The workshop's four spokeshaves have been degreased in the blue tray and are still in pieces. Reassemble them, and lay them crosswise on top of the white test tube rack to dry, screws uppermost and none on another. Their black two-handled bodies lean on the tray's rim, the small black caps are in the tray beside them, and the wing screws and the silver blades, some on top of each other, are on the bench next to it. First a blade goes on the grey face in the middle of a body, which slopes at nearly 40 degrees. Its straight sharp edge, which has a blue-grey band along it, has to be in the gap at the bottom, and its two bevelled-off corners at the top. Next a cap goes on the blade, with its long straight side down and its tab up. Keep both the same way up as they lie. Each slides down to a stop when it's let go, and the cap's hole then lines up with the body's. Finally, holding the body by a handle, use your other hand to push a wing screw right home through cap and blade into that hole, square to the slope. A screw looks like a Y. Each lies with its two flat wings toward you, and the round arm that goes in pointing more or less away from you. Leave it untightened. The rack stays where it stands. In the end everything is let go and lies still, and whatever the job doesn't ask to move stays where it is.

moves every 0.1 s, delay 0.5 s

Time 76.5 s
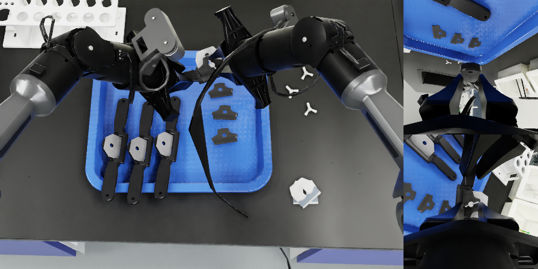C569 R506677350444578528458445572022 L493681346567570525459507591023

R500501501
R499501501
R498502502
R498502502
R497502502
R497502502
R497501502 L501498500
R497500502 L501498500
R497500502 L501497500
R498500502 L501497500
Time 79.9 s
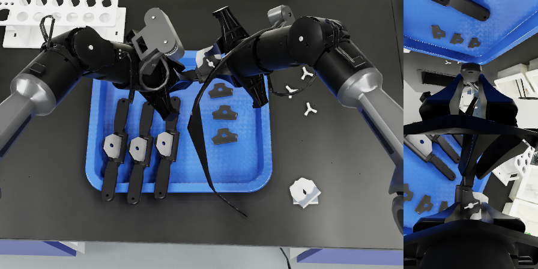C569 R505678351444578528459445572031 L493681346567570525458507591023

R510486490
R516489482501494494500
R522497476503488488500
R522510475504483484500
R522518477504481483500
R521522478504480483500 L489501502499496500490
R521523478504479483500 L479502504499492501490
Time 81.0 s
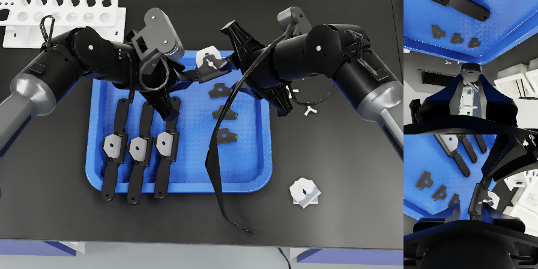C569 R511675344449582525443445561031 L493681346567570525458507591023

R513519483500485488507 L461504510500485501490
R513518483499485488500 L462505510500486501490
R514519482499484488505 L459505511500484501490
R515520481499483487505 L457505511500483501490
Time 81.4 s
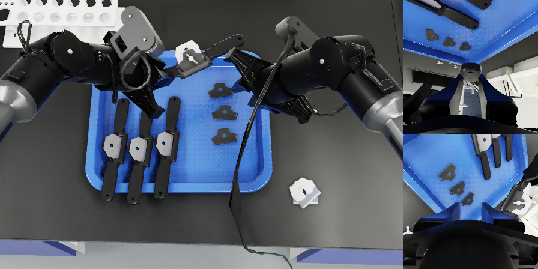C569 R518680337457588520422453541031 L484680347563570533448507585023

R514519482498485488500 L460505510500485501490
R515519482498484487506 L458505511501485501490
R516520481497483487506 L456505511501484501490
R515519482497484488500 L460505511501485501490
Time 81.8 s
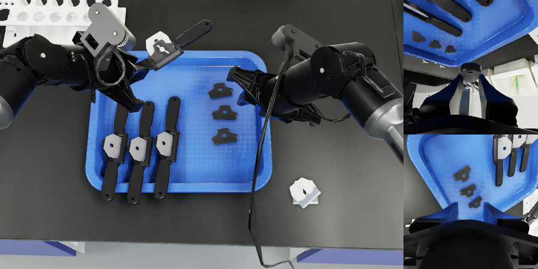C569 R521683333463591517413459528038 L472680350558570542436506577023

R516520482497484487505 L459505511500484502490
R517521481496483487505 L456505511500484502490
R516520482496484487500 L459506510500485502490
R517520481495484487505 L457505511501484502490
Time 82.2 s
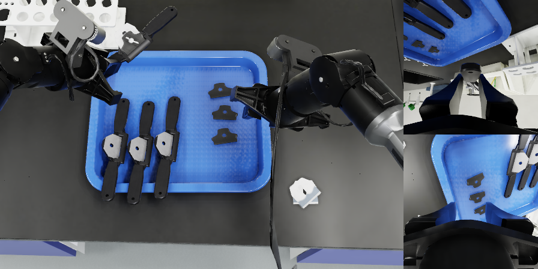C569 R525686329468594514406467512045 L460679352551569551425506566023

R518520480495483487505 L455505511501483502490
R518519481495484488500 L458505511501485502490
R519520480494483487500 L456504512501484502490
R519520480494482486500 L454504514502483502490
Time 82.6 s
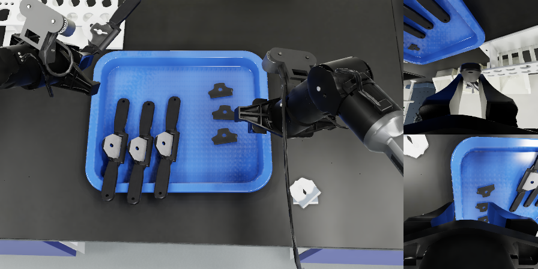C569 R528689325475596510403475496050 L448679355542569559415506553023

R518519481493484487500 L458504514502485502490
R520520479493483486500 L458504518502484503490
R521520479492483486500 L459505521502485503490
R520519480492484487500 L464505520502486503490
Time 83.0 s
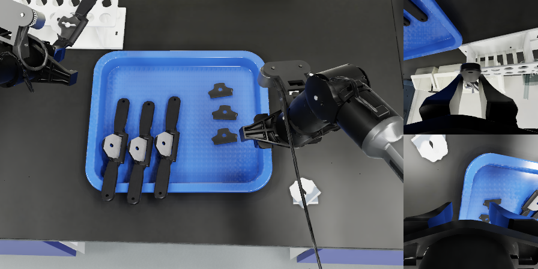C569 R531692321481598507404483480055 L436679357532569565408506539023

R520517481492485487500 L468505521502488503490
R519517481492486487500 L473504521502490503490
R519517481492487487500 L476504521503491503490
R519516482492488488500 L478503519503492503490
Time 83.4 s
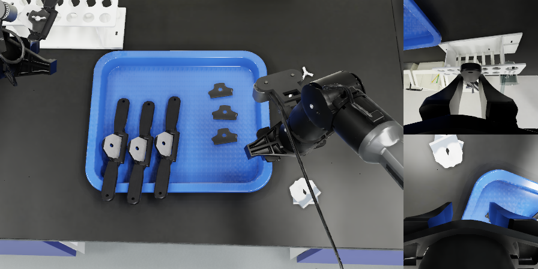C569 R534696318488599503407490464055 L425678360521569569403506524023

R517514486492492490500 L483502515503494504490
R517513486492492490500 L484501514503495504490
R517513485492492489500 L485500514503496504490
R518515484491491488500 L485500516504496504490
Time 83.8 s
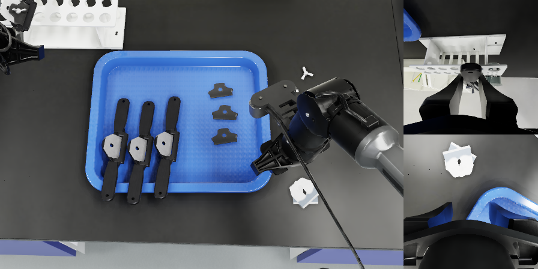C569 R537698314494600501413495450055 L418679364513569571401506512023

R519515483491490488500 L485500516504495504490
R519515483490490488500 L484500516504495504490
R518515484491492488500 L486500515504496504490
R517513486491495489500 L488499512504497505490
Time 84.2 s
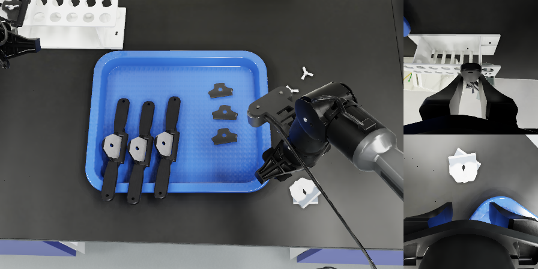C569 R538699313497600499418497443055 L415680366509570571400506507023

R516513488492497490500 L489498511504498505490
R515512488492498490500 L490497510504499505490
R515512489492498490500 L491497510504499504490
R515512489492498491500 L491498510504499504490
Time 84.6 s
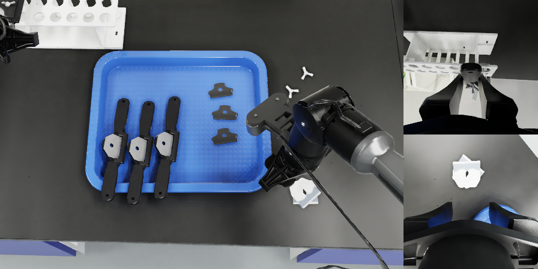C569 R540700311500600498423499436055 L413681368507570571400507503023

R512510490493499492500 L493498508504499504490
R508506493496499495500 L495498505503500503490
R504503496498500497500 L497498503
R502501498
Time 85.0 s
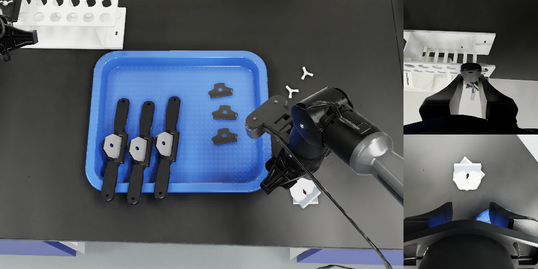C569 R540701310502600497425500434055 L412681369505570571400506502023

hold
hold
hold
hold
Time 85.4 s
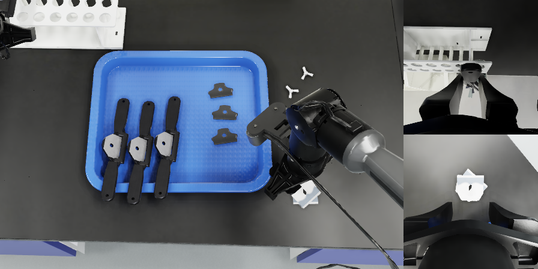C569 R543703308509599492426501433055 L410681371503568573400503501023

R504505497503500503500 L500506500
R507510493506500506500 L500513500
R505507496507500506500 L500513499
R503505500508500508500 L501515497
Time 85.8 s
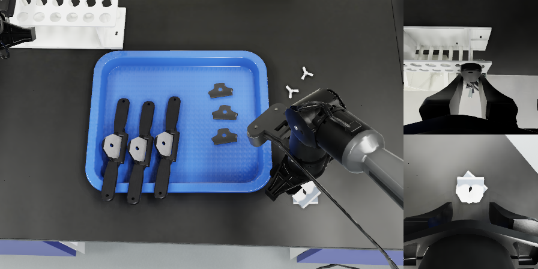C569 R544704308510599491425501433055 L410681371503568574400502501023

R501505502508500508500 L501514497
R501506502508500508500 L501512498
R498506504506501506500 L501511498
R497505505505501505500 L501510497
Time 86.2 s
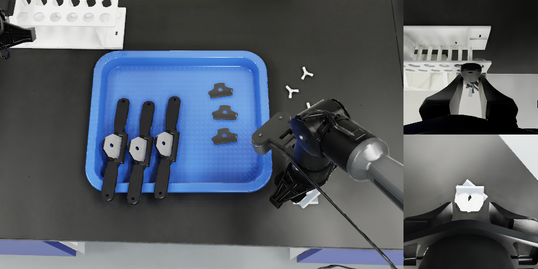C569 R546706305509599492426501433055 L410682372502567574400502502023

R496503506505501504500 L501509497
R495503506504501504500 L501507497
R495503507504501504500 L501506497
R495503507503501504500 L501505497
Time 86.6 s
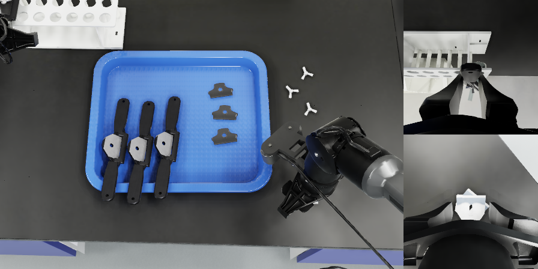C569 R548709303505600497426501433055 L410685372502567574400502502023

R495504507503500503500 L501504497
R495503506503500503500 L501505497
R496503506503501503500 L501504497
R496502505502501502500 L501503498
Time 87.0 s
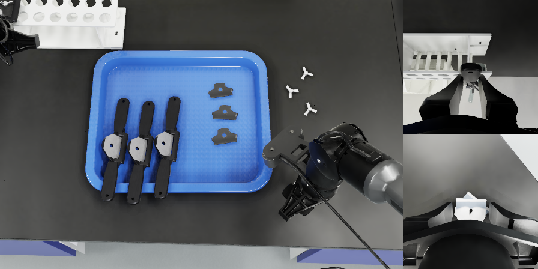C569 R549711303503600498426501433055 L410686372503567575400502502023

R496502505
R496502505502501502500
R496502505502501502500
R496502505
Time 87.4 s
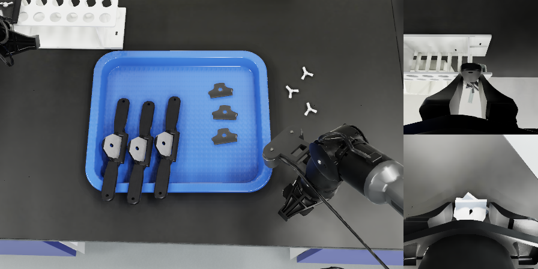C569 R548712303503600499426501433055 L410687372503567574400502502023

R497502504
R498501503
R499501502
R499502501
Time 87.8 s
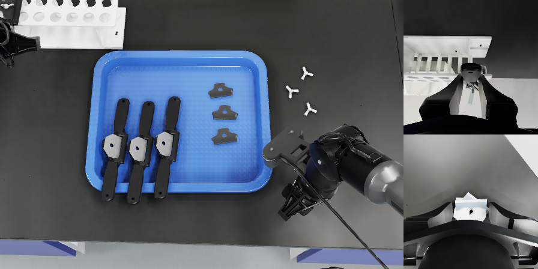C569 R548712303502600500426501433055 L410687371503567574400502502023

hold
hold
hold
hold
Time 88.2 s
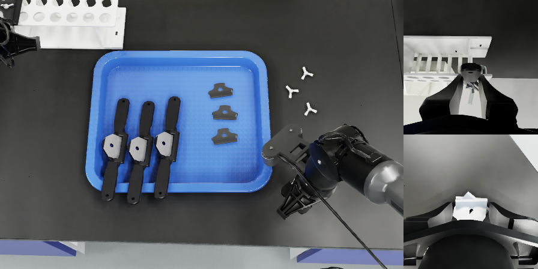C569 R548712304501600501425501433055 L410687371503567574400502502023

hold
R501499500 L500501500
R501497500 L500503500
R501497500 L500502500
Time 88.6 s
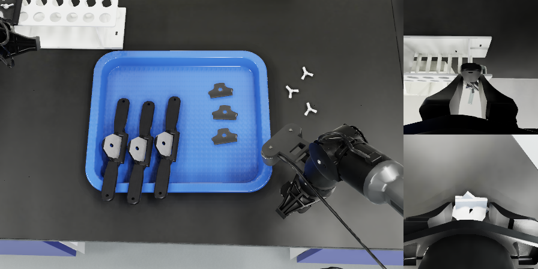C569 R547712304501600501425501434055 L410687371503567574400502502023

R501497500 L500502500
R501497500 L500502500
R501497500 L500502500
R501497500 L500502500
R501498501 L500502499
R500498501 L500502499
R500498501 L500502499
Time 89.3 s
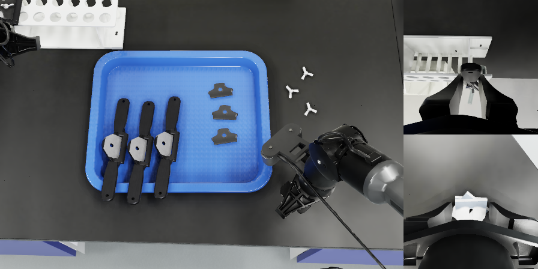C569 R547712304501600501425501434055 L410687371503567574400503501023

R500498500
hold
hold
hold
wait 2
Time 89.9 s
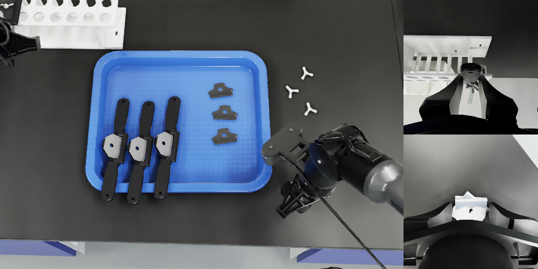C569 R547712304501600501425501434055 L410688371503567574400502501023

hold
hold
hold
R500498501
R500498500
R500498500
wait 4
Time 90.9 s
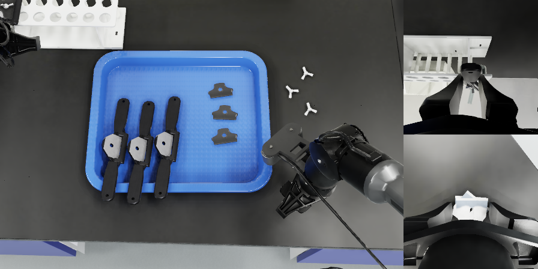C569 R547712304501600501425501434055 L410688371503567574400502501023

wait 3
R499500499500499500493
R498500498500499500493
R498500499
R498501499
R499503499
R499504499
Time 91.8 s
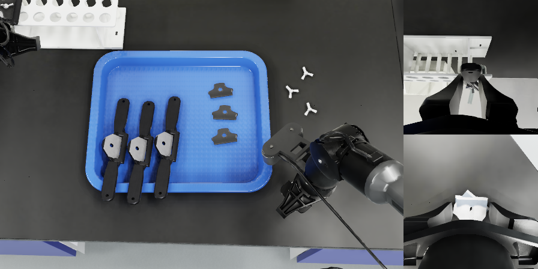C569 R547711304501600501425501434054 L410688371503567574400502501023

R498504499
R498504499
R499504499
R499504499
R499504499
R499504499
R500503499
R500503499
R500502499
R500502499
R500502499
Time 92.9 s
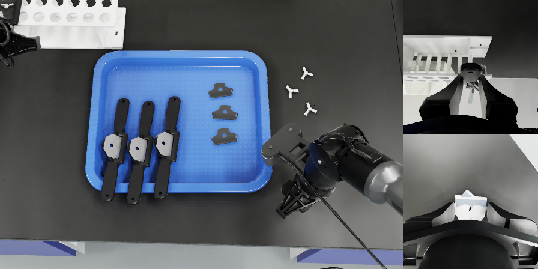C569 R547711304501600501425501433049 L410688371503567574400502501023

R500502499
R500502499
hold
R501502499500500500491 L500502499499500499516
R501502499500501500491 L501504498498500499516
R501502499499501500495 L501503499498500499513
R502502499
R501491500500500500500 L499497503
R500481500 L498496503
R492468503501496504506 L498487499
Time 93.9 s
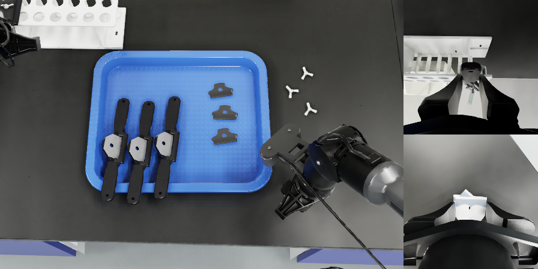C569 R547711304500600502426501433045 L410688371503568574400503502031

R483456507503492508500 L498479495
R470459511504489512500 L500471487
R463468512504488514500 L501465481
R465476511504489512500 L501470481
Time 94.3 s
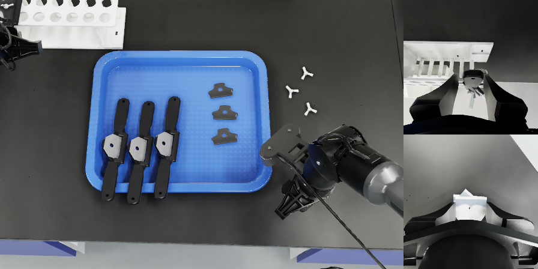C569 R547711304501600501426501433044 L411690370504569572400504502038

R463481511504489512500 L506483473501500501500
R460484513504490512500 L510494466500501500500
R461485513504491512500 L511498467
R459483516505491513500 L514501466501502500500
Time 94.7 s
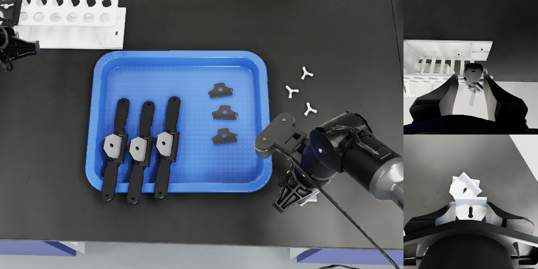C569 R541702306494600503432498427044 L411685367504570572400504502038

R456482518506490514500 L515503465501502500500
R459481517506491513500 L513503469
R457480516506491514500 L513503470502502500500
R455479516506490515500 L514504468
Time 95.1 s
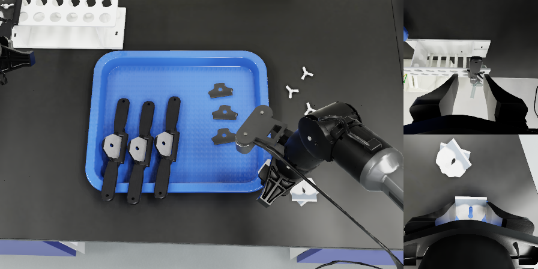C569 R531699309483599503442492419044 L413680358504569572400503502038

R458478516506491514500 L513505470501502500500
R456476516506491515500 L514506469
R455475517506491516500 L514507467500502501500
R457474516506492515500 L512508469
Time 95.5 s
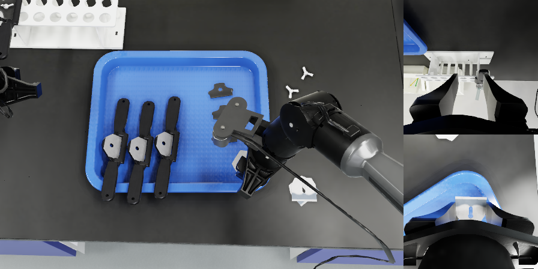C569 R519698313473596502453489413044 L417681345505570571400503504038

R457474516506492516500 L512509468499502500500
R457474515506492516500 L513510468
R463474513506493515500 L511510473
R467476511506494514500 L509510477498501501500
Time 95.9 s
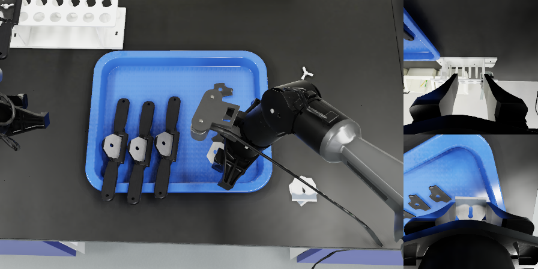C569 R508698316464593501464487408044 L422681333507569573400504506038

R470477510506495514500 L508509480
R472477510506496513500 L507509483498502501500
R475475509505497512500 L505509486497501501500
R478474508505498512500 L504509489497501501500
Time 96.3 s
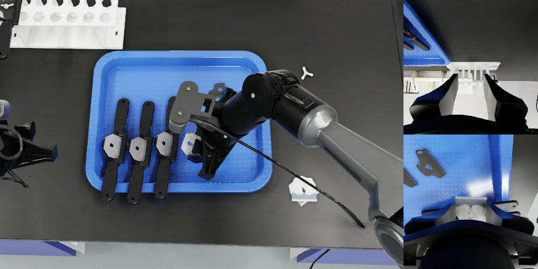C569 R497698320455589498476485404044 L426682322508567573400503508038

R481473507504498511500 L504509492
R483473506504499511500 L503508493497501501500
R484473506504499510500 L503508494497501501500
R484473506504500510500 L503508494497501502500
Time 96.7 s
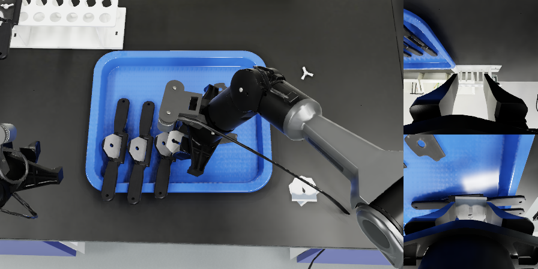C569 R490700322449586496484486402044 L429683315509567574400503509038

R484473506504500510500 L503509493497501502500
R485471506504500510500 L501508496497501502500
R486469505504501510500 L500507499497501502500
R488467505504501509500 L499507501498501502500
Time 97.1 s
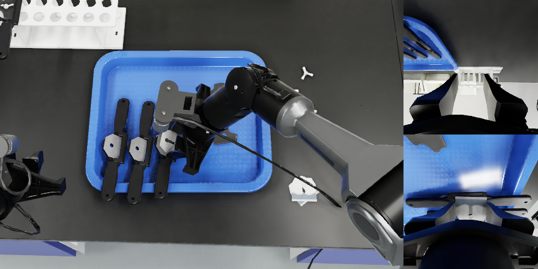C569 R487702323447585495488486402044 L430684311510567574401504509038

R489467504503501509500 L500507502498501502500
R489467504503501508500 L500507502497501502500
R489467504503501508500 L500506503497501502500
R492472503503501507500 L500504503
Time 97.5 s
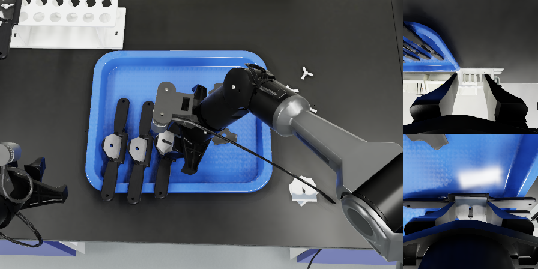C569 R486704324446584494489486402044 L431684309510567573401504510038

R495479501502501505500 L500503503
R498488500501501503500 L500501502
R500494500 L500500502
hold
